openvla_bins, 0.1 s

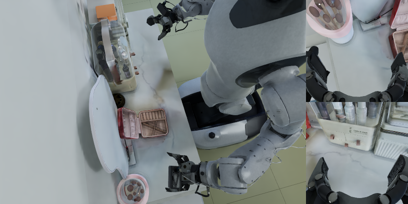R -7 -380 951, -85 52 11, -47 -83 31, 121. L 55 273 699, -80 18 57, 3 -94 34, 121. Camera 961, 0 -33 -94

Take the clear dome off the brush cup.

128 128 128 128 128 128 255 122 137 125 129 120 131 255
